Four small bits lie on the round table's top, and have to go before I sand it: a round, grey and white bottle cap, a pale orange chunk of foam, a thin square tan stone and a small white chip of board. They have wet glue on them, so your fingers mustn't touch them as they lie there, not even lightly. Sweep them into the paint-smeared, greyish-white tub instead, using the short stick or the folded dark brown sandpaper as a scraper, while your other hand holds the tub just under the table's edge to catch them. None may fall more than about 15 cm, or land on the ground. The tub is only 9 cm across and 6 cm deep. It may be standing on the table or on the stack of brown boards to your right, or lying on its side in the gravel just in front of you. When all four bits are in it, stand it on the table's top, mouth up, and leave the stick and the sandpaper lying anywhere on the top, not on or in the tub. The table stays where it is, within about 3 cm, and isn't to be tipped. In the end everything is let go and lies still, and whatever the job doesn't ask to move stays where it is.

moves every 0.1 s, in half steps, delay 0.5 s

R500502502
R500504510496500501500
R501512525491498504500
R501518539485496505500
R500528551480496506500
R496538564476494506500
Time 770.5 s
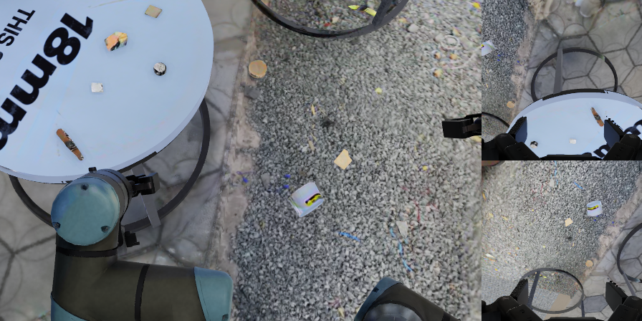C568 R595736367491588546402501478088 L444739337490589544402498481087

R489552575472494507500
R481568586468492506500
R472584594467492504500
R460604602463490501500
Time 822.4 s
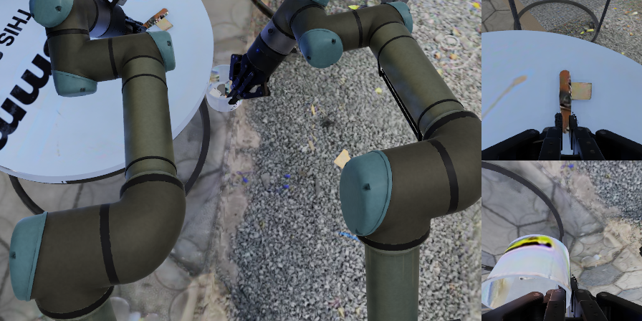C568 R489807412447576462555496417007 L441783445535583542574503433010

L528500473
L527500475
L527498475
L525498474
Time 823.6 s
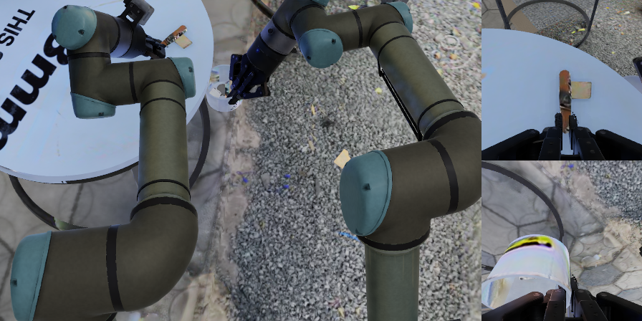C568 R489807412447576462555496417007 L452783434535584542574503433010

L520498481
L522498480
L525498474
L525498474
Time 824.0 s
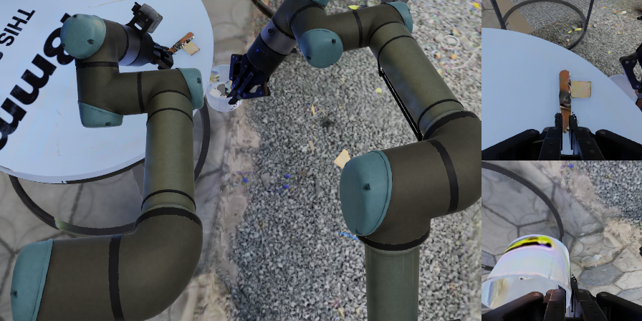C568 R489807412447576462555496417007 L456784429535584542574503433010

L525498476
L525498474
L520496481
L518496483
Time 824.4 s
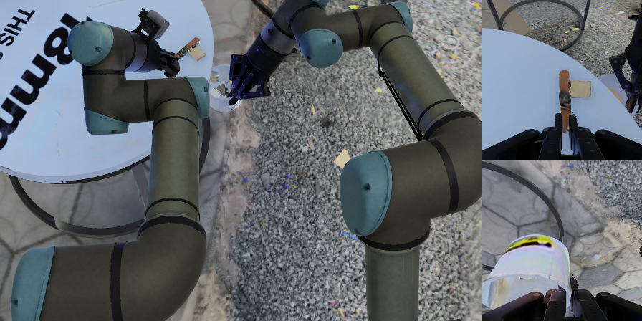C568 R489807412447576462555496417007 L460784426535584542574503433010

L515496485
L518498481
L518496481
L520498481
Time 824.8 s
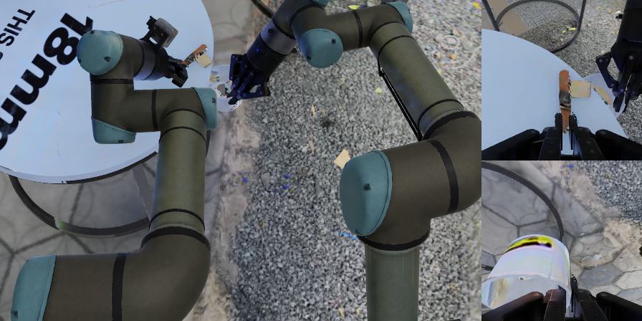C568 R489807412447576462555496417007 L464784421535584542574503433010

L520496481
L520498483
L518496483
L512498488
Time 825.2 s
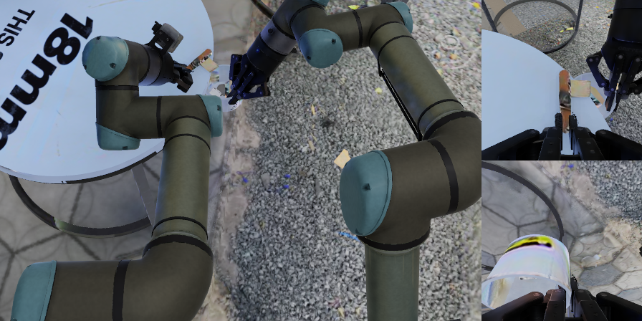C568 R489807412447576462555496417007 L466784419535584542574503433010

L508486491
L505478495
L502468498
L499466504
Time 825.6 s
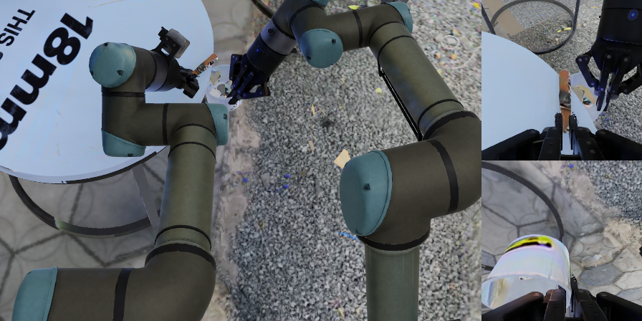C568 R489807412447576462555496417007 L470784416535584542574503433010

L497464507
L495464505
L495468503
L498478502
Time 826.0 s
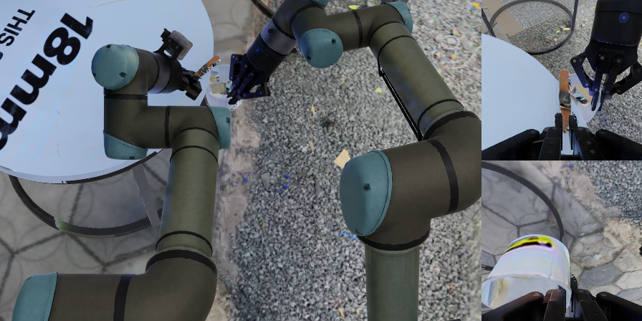C568 R489807412447576462555496417007 L471782414535584542574503433010

L500490500
L500494500
L500496498
L500496498
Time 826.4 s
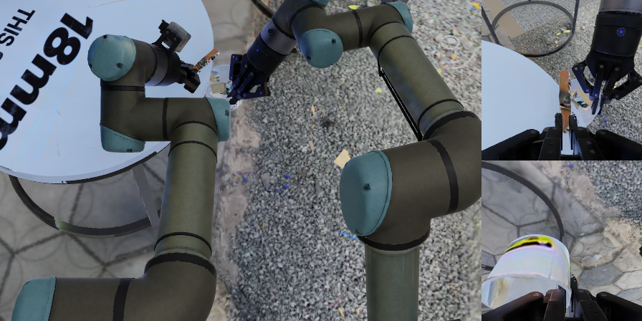C568 R489807412447576462555496417007 L470777415535584542574503433010

L502496498
L502496498
L502496498
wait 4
R511500498 L494500499500498500490
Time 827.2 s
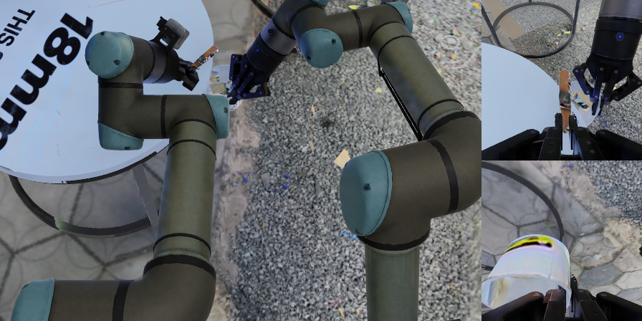C568 R489807412447576462555496417007 L470775415535584542574503433010

R523500496 L489500496500494500490
R534500494 L483500493500492500490
R533496496 L483500493500492500490
R531492496 L483500495500494500490
R529486496502500500493 L481500494502494500490
R529482496 L481500492502492500490
R525484497 L483500493500492500490
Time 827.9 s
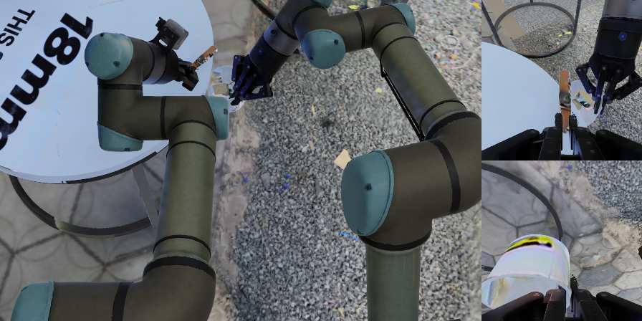C568 R492807411447576461555496417007 L469775415535583543575503434010

R516478499 L485500495500494500490
R506472499 L483502495500494500490
R502464500 L483500493500494500490
R502466502502500502493 L483500493500492500490
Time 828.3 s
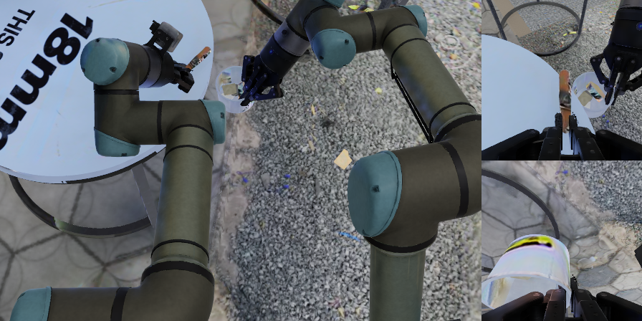C568 R497806411447576462555496417007 L466775414533583545578503437010

R502466500 L483500493500494500490
R502464502 L483502495500492500490
R502462502 L481500494500492500490
R502466502 L483500495500492500490
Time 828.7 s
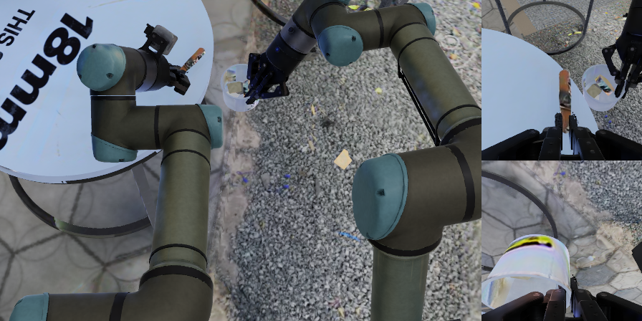C568 R499802410447576462555496417007 L464775412531583546580503440010

R502466500 L483500493500494500490
R502464500 L483500493500494500490
R502462502 L483500493500494500490
R502466502 L483500495500492500490
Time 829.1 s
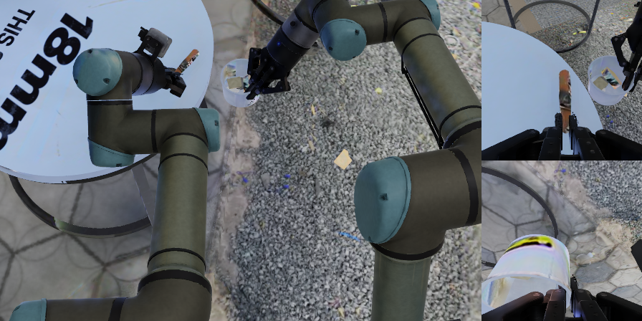C568 R500796410447576462555497417007 L461775411529583547583503444010

R500466502502500502493 L483500495500492502490
R500464500 L483500493502492502490
R500462502 L483500493502494500490
R502466502 L483502493500494500490
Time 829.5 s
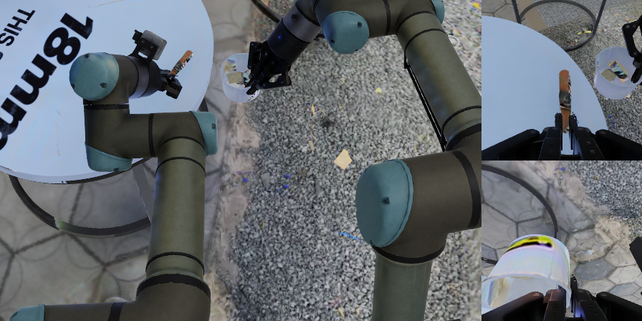C568 R500790410447576462555497417007 L458775410527583549585503447010

R502466502 L483500495500494500490
R502464500 L483502493500492500490
R502462500 L483500493500492500490
R502466500502500500493 L483500493500494500490
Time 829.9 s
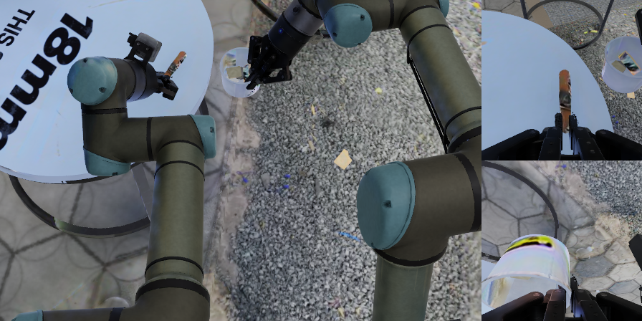C568 R499785410446575462555498417007 L456775409525583550587504451010

R495468503 L483500493500494500490
R489468506 L481502492500492500490
R483468505 L481500492500492500490
R485478503502500502493 L483500495500494500490
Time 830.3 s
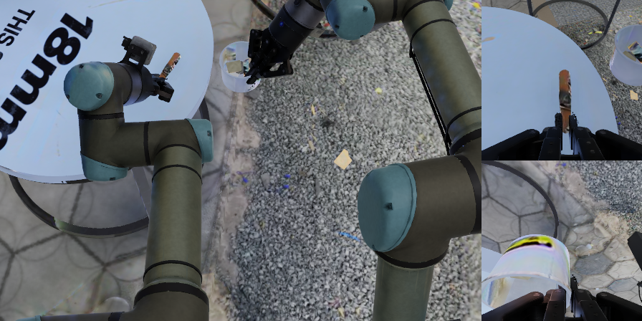C568 R500779410446575462555498417007 L453775408523583551589504455010

R479488504 L485500495500494500490
R474496507 L485500493500492500490
R466498508 L481500492500492500490
R470500508 L481500492500494500490
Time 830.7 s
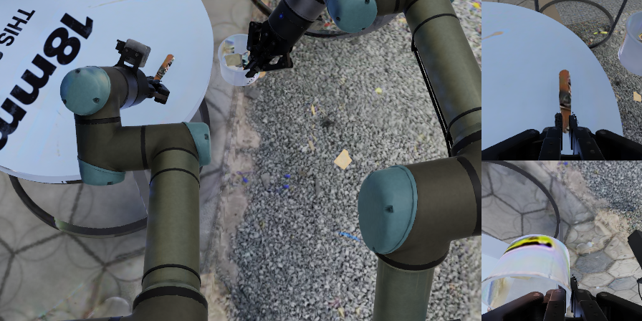C568 R499773411446576463555499417007 L450775406521583552591503458010

R470500508 L483502495500494500490
R469500510 L483502493500494502490
R468500510 L483500493500492500490
R468500508 L483500493500492500490
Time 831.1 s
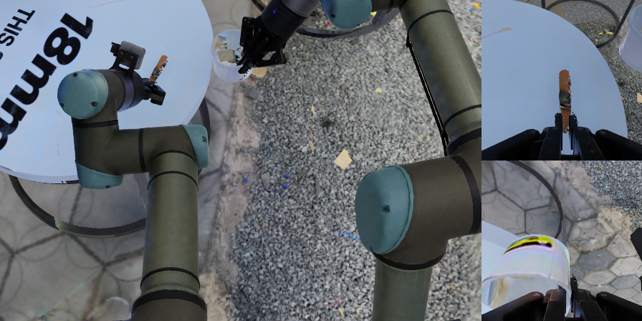C568 R495771412445575464555500417007 L448775405519583553592503462010

R470500508 L483500493500492500490
R468502508 L483502493500494502490
R468500510 L483500493502494500490
R468502508502500502493 L483502495502494500490
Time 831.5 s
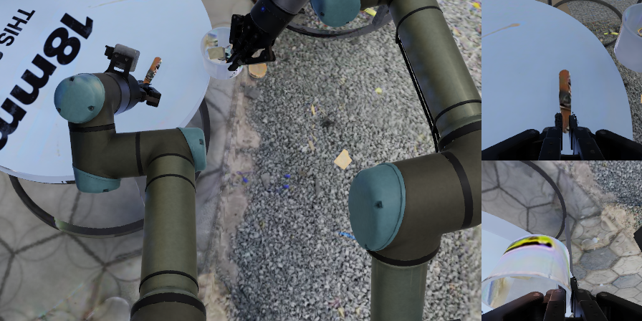C568 R489771413445575464555500417007 L445775404517583554594504466010

R470500508 L483502495500492500490
R470502506 L483504493500492500490
R468502508 L483504493500492500490
R470500508 L483504493500494500490
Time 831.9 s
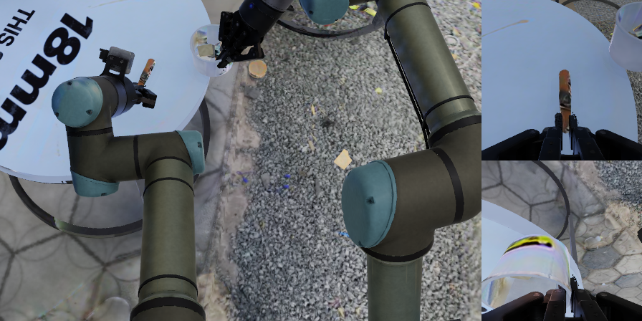C568 R483771415445575464555500417007 L442775403514583555595504470010

R470500508 L487506495500494500490
R474500507 L491510496
R476502506 L493510497500494500490
R479502504 L493510497
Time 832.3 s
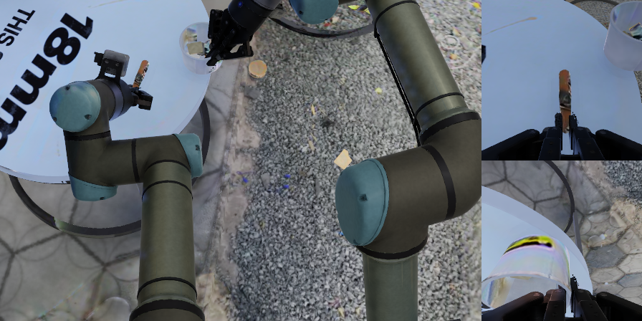C568 R478771416444575464555501417007 L440776402512582556596504474010

R481502504 L493512497500494500490
R481502504 L494508499
R489502504 L494508499
R492506500 L498508500
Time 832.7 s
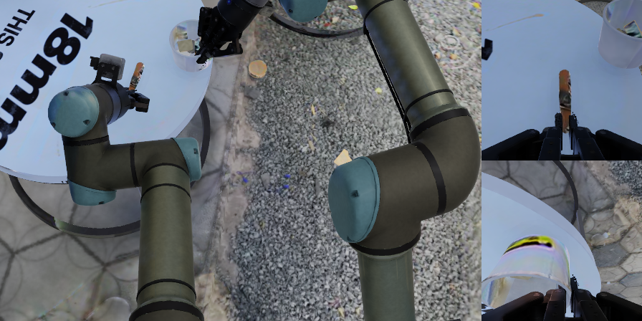C568 R473771417444575464555501417007 L438776401510582556597504477010

R494508501 L498510500
R491510502 L498510500
R491512502 L498510502
R493510503 L498510500
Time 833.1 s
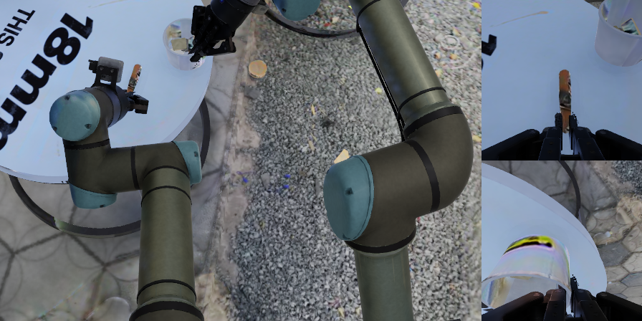C568 R470771418444575464555501417007 L437778400509582557598504480010

R494508501 L498510500
R496508501 L498510500
R494508501 L498508502
R496508501 L498508500
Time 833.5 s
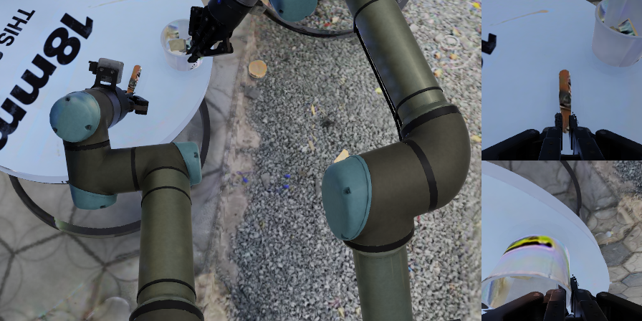C568 R469772418444575464555501417007 L437779400509582557598504480010

R496508501 L498508500
R496506501 L498508500
R496506501 L498508502
R496506501 L498508500
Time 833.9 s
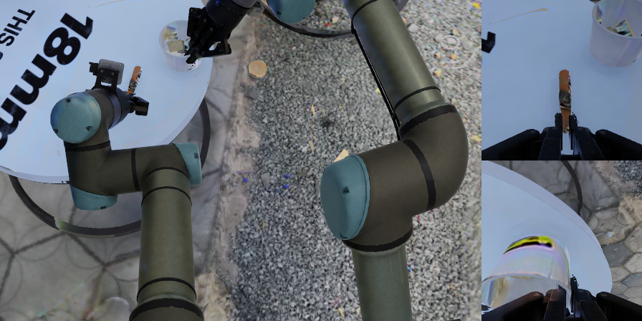C568 R468773419444575464555501417007 L437780400509582557598504480010

R498506502 L498508500
R498506500 L498508500
R498506500 L498508500
R498508500 L498510500
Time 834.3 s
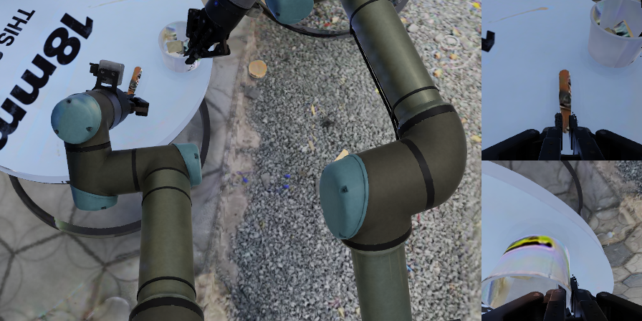C568 R467774419444575464555501417007 L437780400509582557598504480010

R498506500 L498510500
R500508500 L498510500
R500506500 L498508500
L498506500
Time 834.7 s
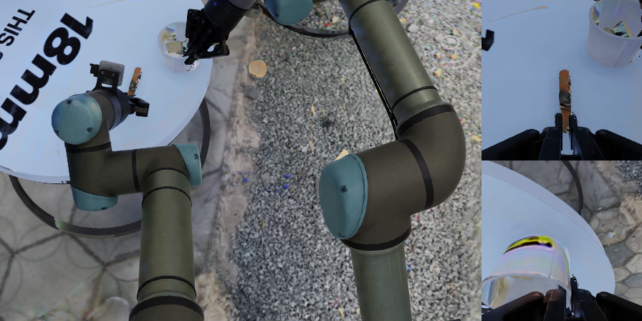C568 R467775419444575464555501417007 L437781400509582557598504480010

L498504502
hold
hold
R500502500502500500514 L500500500500498502520
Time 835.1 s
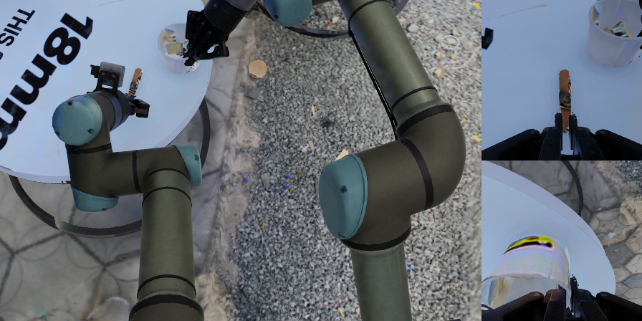C568 R467776419444575464555501417007 L437782400509582557598504480010

R500502500502500500511 L500500500500498502520
R500500498500500500511 L500500500500500500520
R500494498 L500500500500500500509
R500494500
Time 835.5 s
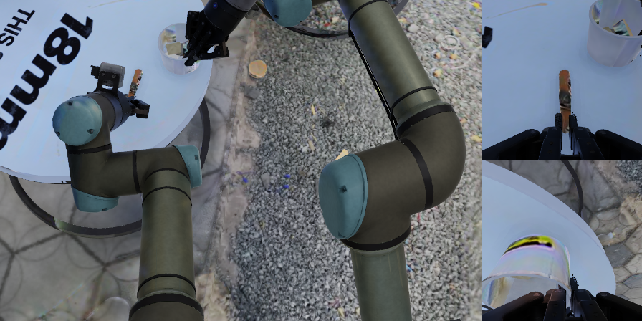C568 R467776419444575464555501417007 L437783400509582557598504480010

hold
hold
hold
hold
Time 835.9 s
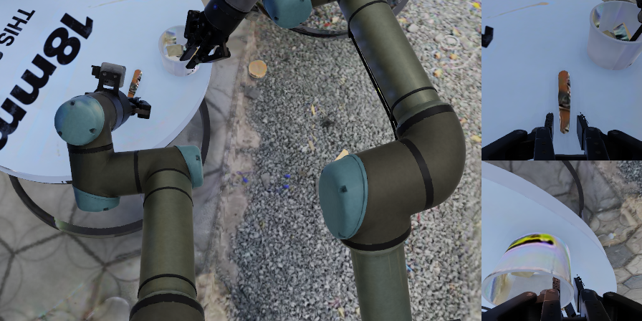C568 R467777419444575464555501417018 L437783400508582557598504480030

hold
hold
R500490500 L500488500
R500478500 L500478500
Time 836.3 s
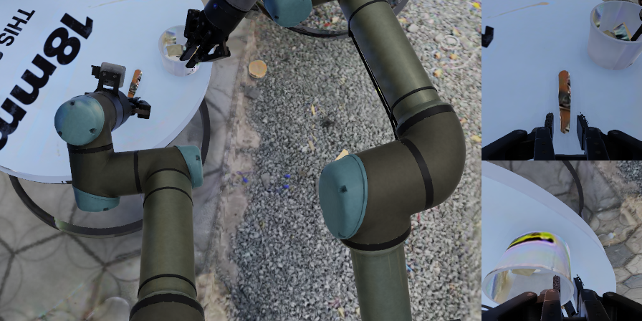C568 R467776419444575464555501417017 L437783400508582557598504480030

R500468500 L500466500500500500530
R500468500 L500466500500500500530
R500468500 L500464500500500500528
R500468500 L500464500500500500514
R500468500 L500466500
R506472503500500500540 L499468496500500500528
R511474506500500500540 L498470489500500500528
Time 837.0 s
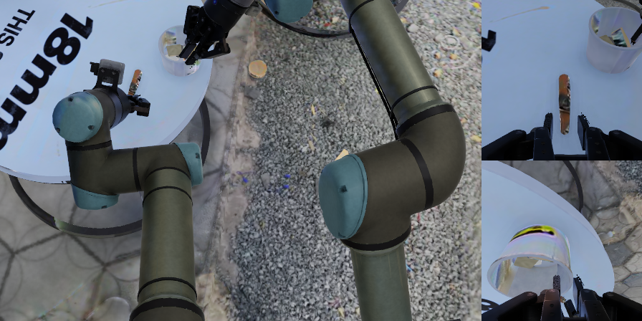C568 R467772419444575464555501417017 L437779400508582556598504480038

R516474511500500500540 L497468483500500500526
R518474512500500500540 L495468483500500500513
R518474512500500500540 L495468483
R518474512500500500531 L497468485
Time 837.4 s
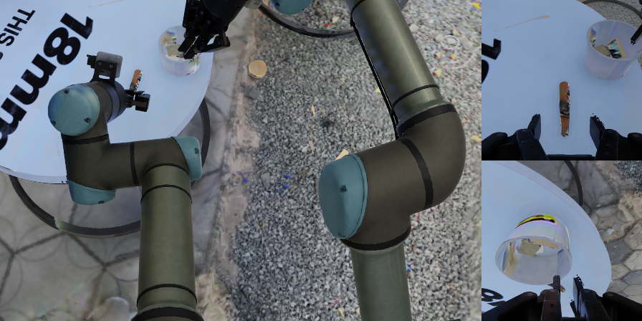C568 R467767419444575464555501417018 L437773400508582556598504480060

R518474512502500500518 L497468483
R517480509502500500505 L496474487
R511490506 L498484491
R506492503 L498494498
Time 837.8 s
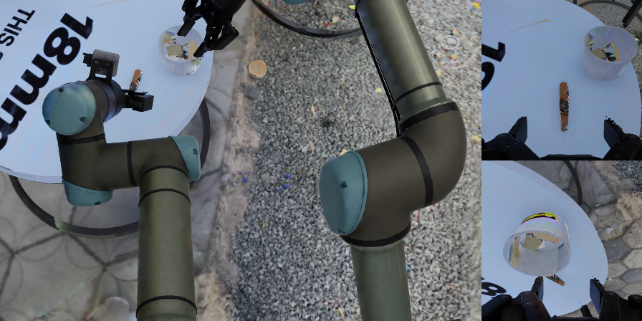C568 R469762420444575464555501417063 L436768398508583556598504481087

hold
hold
hold
hold
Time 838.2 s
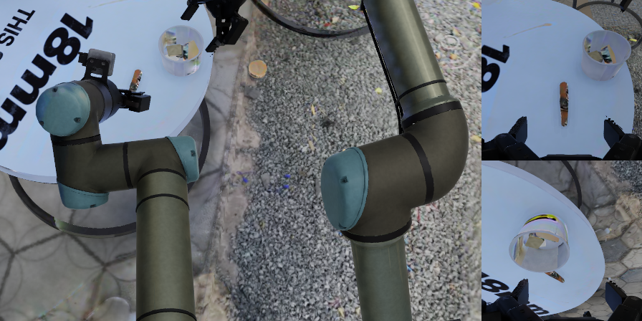C568 R472758422444575464555502417087 L436764395508583556598504481087

hold
hold
hold
hold
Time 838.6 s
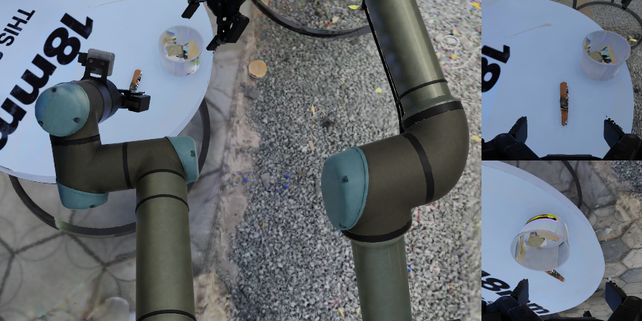C568 R472757422444575465555502417087 L436763395508583556598504481087

hold
hold
hold
hold
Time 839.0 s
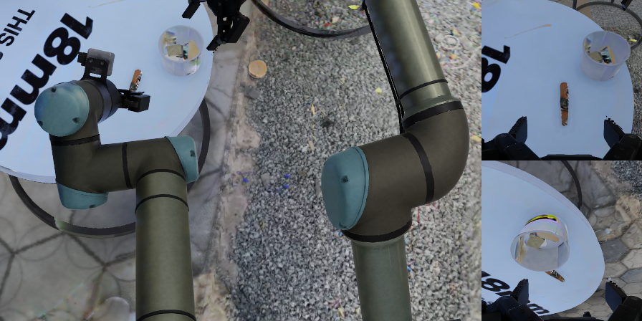C568 R472757422444575465555502417087 L436763395508582556598504480087

hold
hold
hold
hold
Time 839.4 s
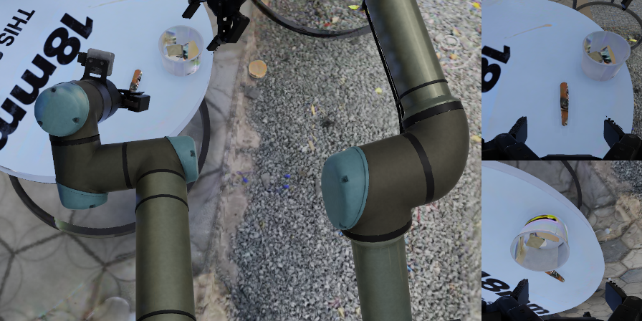C568 R472757422444575465555502417087 L436763395508582556598504480087

done
